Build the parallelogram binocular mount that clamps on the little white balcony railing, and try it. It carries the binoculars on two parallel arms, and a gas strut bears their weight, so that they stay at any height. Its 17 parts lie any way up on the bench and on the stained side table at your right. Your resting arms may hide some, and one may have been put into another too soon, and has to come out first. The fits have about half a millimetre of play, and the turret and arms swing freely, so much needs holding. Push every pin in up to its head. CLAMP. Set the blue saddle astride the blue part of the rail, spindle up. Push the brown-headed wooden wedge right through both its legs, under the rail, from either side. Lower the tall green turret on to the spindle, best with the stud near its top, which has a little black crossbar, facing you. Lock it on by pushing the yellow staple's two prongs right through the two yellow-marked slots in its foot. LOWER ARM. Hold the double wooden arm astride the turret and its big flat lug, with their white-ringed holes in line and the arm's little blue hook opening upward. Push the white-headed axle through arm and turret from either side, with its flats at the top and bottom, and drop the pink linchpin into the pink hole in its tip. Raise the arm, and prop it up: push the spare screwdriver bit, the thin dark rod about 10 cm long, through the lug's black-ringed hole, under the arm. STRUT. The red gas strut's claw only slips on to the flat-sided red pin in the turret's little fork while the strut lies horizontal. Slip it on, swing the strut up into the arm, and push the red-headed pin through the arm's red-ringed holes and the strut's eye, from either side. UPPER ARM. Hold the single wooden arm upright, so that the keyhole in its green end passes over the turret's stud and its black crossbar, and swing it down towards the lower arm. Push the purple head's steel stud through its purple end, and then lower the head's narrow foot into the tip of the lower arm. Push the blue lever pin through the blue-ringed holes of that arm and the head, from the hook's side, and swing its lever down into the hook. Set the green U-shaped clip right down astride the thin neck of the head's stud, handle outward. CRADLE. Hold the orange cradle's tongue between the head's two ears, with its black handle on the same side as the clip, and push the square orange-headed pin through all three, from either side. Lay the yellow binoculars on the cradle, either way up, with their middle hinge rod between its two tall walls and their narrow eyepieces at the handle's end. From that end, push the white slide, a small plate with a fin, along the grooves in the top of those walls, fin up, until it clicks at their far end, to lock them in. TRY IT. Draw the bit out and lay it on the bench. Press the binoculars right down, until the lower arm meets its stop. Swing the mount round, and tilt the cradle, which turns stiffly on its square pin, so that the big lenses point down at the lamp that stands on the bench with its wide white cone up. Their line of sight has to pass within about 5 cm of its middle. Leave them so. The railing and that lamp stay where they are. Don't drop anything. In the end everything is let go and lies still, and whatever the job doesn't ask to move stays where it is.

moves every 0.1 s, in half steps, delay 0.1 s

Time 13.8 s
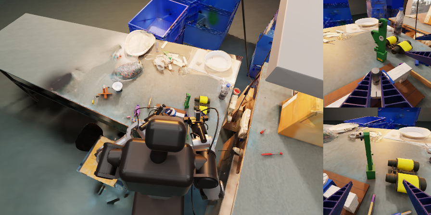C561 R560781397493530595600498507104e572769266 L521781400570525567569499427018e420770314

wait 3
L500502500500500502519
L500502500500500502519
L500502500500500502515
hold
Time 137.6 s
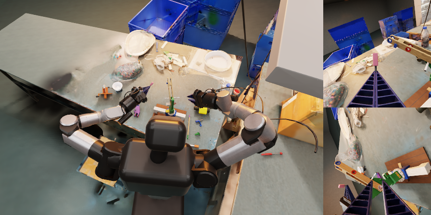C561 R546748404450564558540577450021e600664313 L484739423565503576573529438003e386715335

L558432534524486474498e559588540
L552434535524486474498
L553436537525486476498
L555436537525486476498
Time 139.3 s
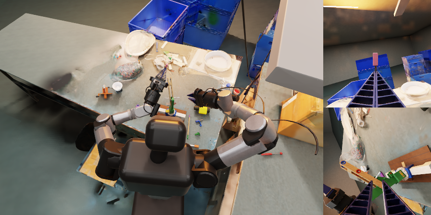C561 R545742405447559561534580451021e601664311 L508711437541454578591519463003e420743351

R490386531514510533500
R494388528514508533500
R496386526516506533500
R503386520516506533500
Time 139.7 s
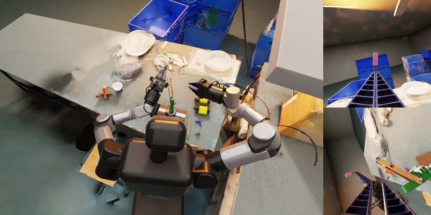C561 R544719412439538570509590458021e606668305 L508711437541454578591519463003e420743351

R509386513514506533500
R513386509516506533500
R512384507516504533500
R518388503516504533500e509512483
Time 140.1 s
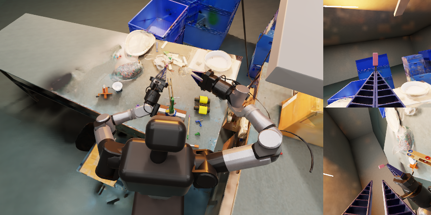C561 R546695415436515575485594469021e611672301 L508711437541454578591519463003e420743351

R524388500516504533500
R530392494516502531500
R533390490518502531500
R537392488518502533500
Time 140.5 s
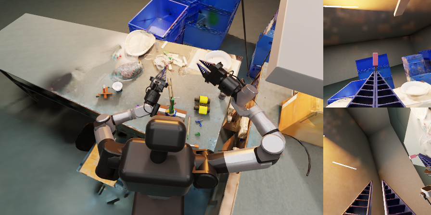C561 R551671414437490577462590480021e613675298 L508711437541454578591519463003e420743351

R539394485516502533500
R547400481516502531500
R552402475518502531500
R556402470518502531500
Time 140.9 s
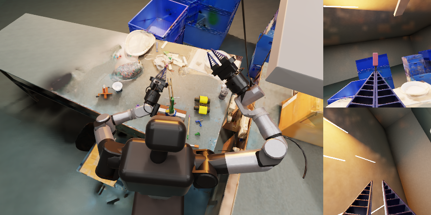C561 R560649411443466575441580491021e615678295 L508711437541454578591519463003e420743351

R556404468518500531500
R562408466520500533500
R568416463520500533500
R572422461518500531500
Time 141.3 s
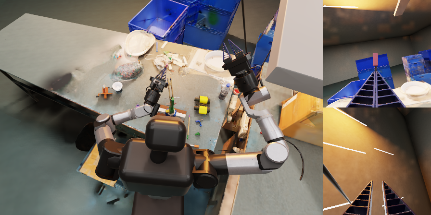C561 R573630404455444569423564501021e616681293 L508711437541454578591519463003e420743351

R575424459518500531500
R579428455518500533500
R583434452518500533500
R573450459516500527505
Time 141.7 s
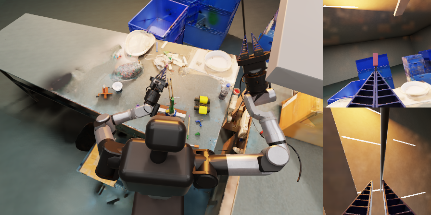C561 R589615395470426561410543508021e617683291 L508711437541454578591519463003e420743351

R562464466514500523505
R558468468511500521500
R535480480507500514500
R539482477509500513500
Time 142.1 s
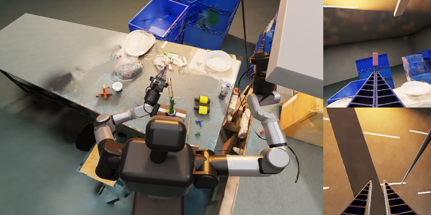C561 R602607388483418554404527511025e618684290 L508711437541454578591519463003e420743351

R550478473511500519500
R562476470512500523500
R539484479507500514500
R541490479507500514500
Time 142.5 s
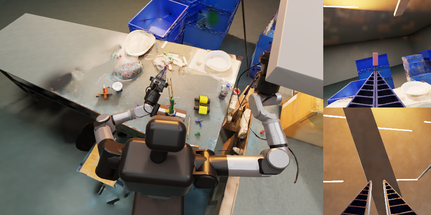C561 R612603383494412548402513512025e618685290 L508711437541454578591519463003e420743351

R556490472509498519500
R566490468511498521500
R541494481507500514500
R541496481507500514500
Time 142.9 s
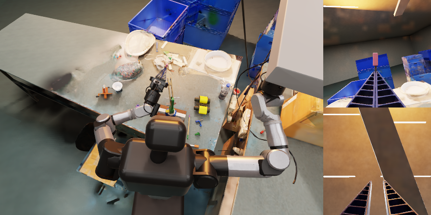C561 R622601378505410542401500512025e618686289 L508711437541454578591519463003e420743351

R556494474509498519500
R568494469512498523500
R539496481507500514500
R539504483507500514500
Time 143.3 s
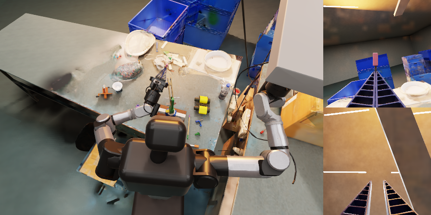C561 R633600373517408537401486511025e618687289 L508711437541454578591519463003e420743351

R559510476509498521500
R568512473510498523500
R566514474510498523500
R567516476512498523500
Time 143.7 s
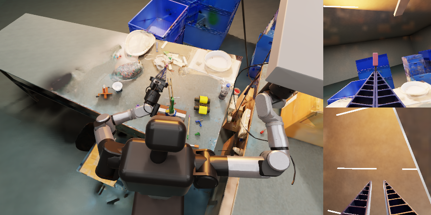C561 R645602368530410531405471508025e619688288 L508711437541454578591519463003e420743351

R565516478512498523500
R563522480510498523500
R561526482510498523500e504512502
R561530482508498524500
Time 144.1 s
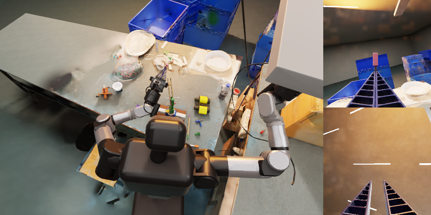C561 R659606364545414525411454503025e619688288 L508711437541454578591519463003e420743351

R561532484508496524500
R559536486510496523500
R557536488510498523500
R554538492508498524500
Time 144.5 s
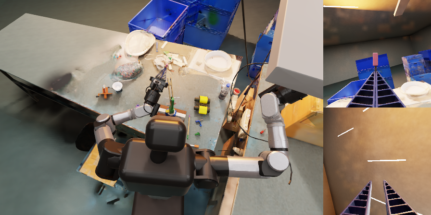C561 R672614360559422521421439498025e619691289 L508711437541454578591519463003e420743351

R552540493508496524500
R550542495508496524500
R550548497508496524500
R544550501508496524500
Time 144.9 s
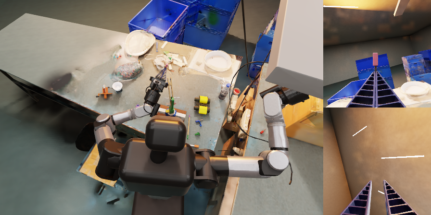C561 R683623359572433518433426492025e619690289 L508711437541454578591519463003e420743351

R538546502505496522500
R522524501503496512500
R518522501503496510500
R520526503505498512500
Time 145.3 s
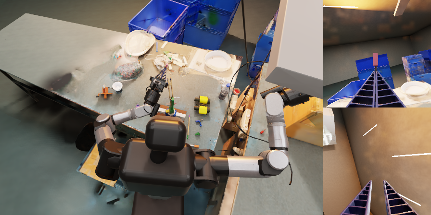C561 R690631359580442518444418488025e619690289 L508711437541454578591519463003e420743351

R518526505505498512500e496488502
R512518503501498508500
R510514503500498506500
R510516503502498506500
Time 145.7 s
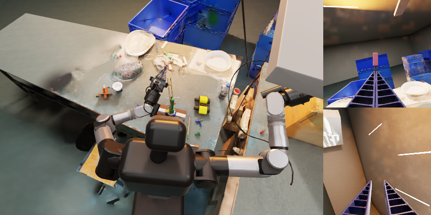C561 R694636359583448518450415485025e619690290 L508711437541454578591519463003e420743351

R508512503500498504500
R508508501500500504500
R508510501502500506500
R506508502
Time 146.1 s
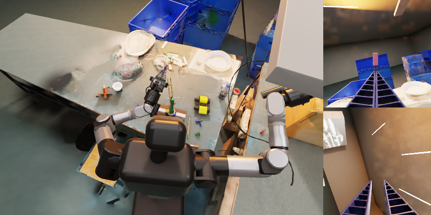C561 R696639360585451519454413483025e619690290 L508711437541454578591519463003e420743351

R502504502
hold
hold
hold
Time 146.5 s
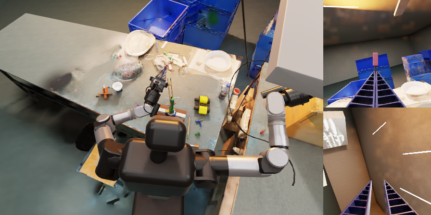C561 R696640360586452518454413483025e619689290 L508711437541454578591519463003e420743351

R511526507503496512500
R523554515503492522500
R525560518506492524500
R524564523506492524500
R522560523503492522500
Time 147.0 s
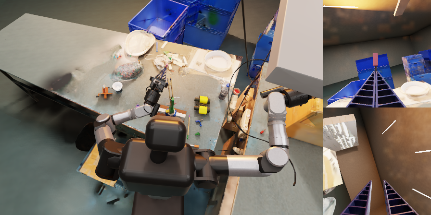C561 R701651363591465521469408478025e619688291 L508711437541454578591519463003e420743351

R521562521503492522500
R516560525503492522505
R508560532503490522505
R504560532501490522500
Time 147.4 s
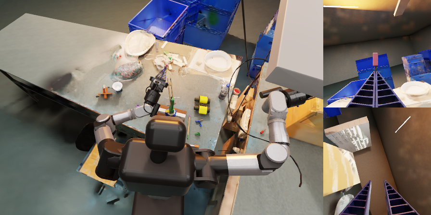C561 R705664368594480526487405473028e617684292 L508711437541454578591519463003e420743351

R503540518501496514500
R501536520501496512500
R502554530501492518500
R502564532501490522500
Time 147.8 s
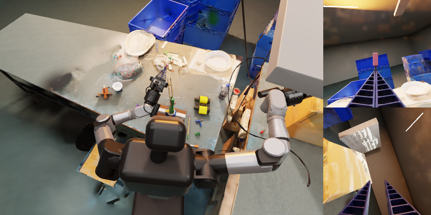C561 R705675373595492530501405470030e615679294 L508711437541454578591519463003e420743351

R499536520501494512500
R494534524501492512500
R488550537503490518500
R487558539503488520500
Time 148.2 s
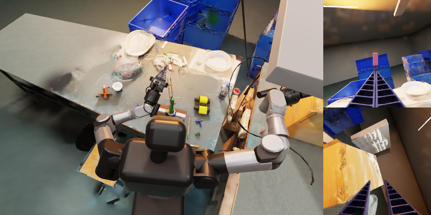C561 R705685379593503536515406469030e614677296 L508711437541454578591519463003e420743351

R492536527501492512500
R488536525501492514500
R478546537501490518500
R477554544501488520500
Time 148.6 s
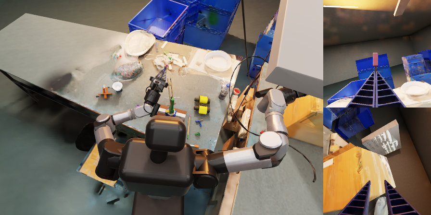C561 R702695385590514542528409469030e613675299 L508711437541454578591519463003e420743351

R486534527501492512500
R484532525501492512500
R473544540503488518500
R469548546503486518500
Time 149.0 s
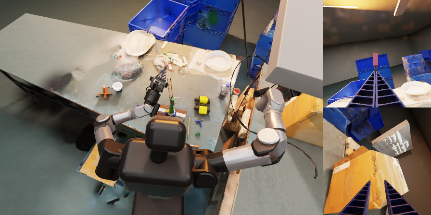C561 R698704392584524548541414470030e612674301 L508711437541454578591519463003e420743351

R482530527501492512500
R478528528501492512500
R465536540501488516500
R457542545501486518500
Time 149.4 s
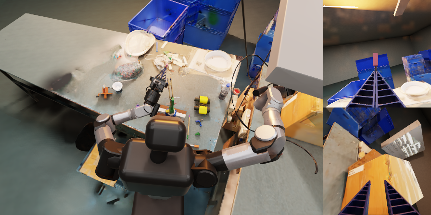C561 R692711399577532555553420472030e610674304 L508711437541454578591519463003e420743351

R474526528501490510500
R474524528501490510500
R460534539501488516500
R453536545501486518500
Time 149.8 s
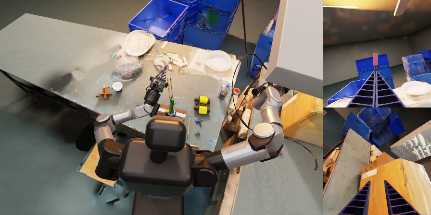C561 R685718406569539561563426476030e610673307 L508711437541454578591519463003e420743351

R472522528501490510500
R470520526503490510500
R452526535503486514500
R445530542501484516500
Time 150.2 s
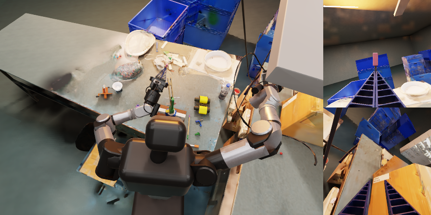C561 R678724413560545567572433481030e609673309 L508711437541454578591519463003e420743351

R464520528501490510500
R466514526501490508500
R450522533501486514500
R440522540503484516500
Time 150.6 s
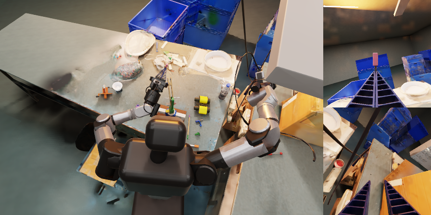C561 R668729419549550572579440487030e608674312 L508711437541454578591519463003e420743351

R464514526503490510500
R462512525503490508500
R446514530501486512500
R434516536501484516500
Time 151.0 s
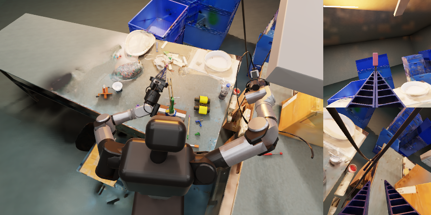C561 R659732425538552576585448494030e608675314 L508711437541454578591519463003e420743351

R460508525503490510500
R459508521503490508500
R444512528503486512500
R434512532503484516500
